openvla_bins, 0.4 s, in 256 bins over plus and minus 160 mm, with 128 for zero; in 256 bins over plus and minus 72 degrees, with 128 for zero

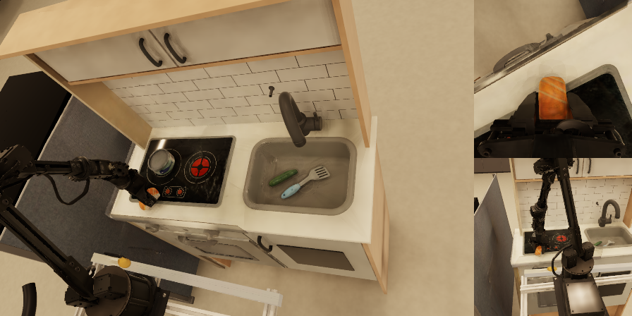R -226 100 905, 39 46 80, -68 -44 59, 29. Camera 767, -40 -46 -80

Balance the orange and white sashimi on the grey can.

126 125 123 128 128 128 92
